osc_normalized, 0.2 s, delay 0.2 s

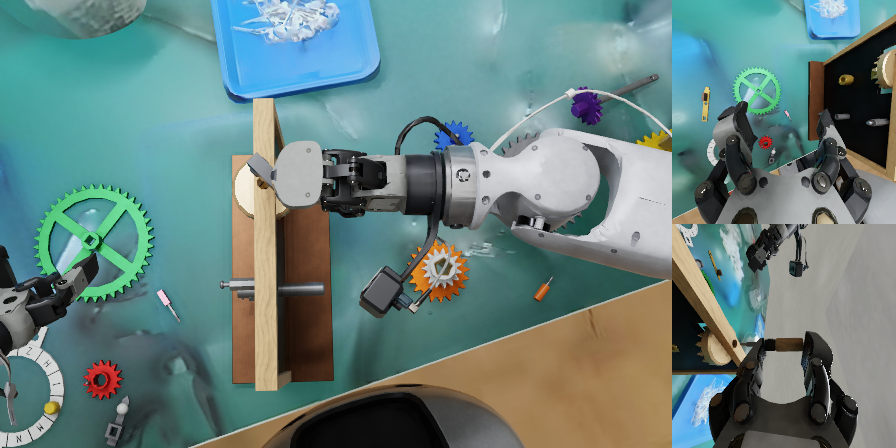R 392 8 320, 29 96 1, 0 -1 100, 50. L 402 263 231, 55 -35 -76, -26 -93 25, 85. Camera 233 5 946, 17 -5 -98, -30 -96 0

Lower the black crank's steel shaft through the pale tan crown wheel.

[-0.002, 0.001, -0.030, 0.000, 0.000, 0.000, 0.84, 0.000, 0.000, 0.000, 0.000, 0.000, 0.000, -0.42]
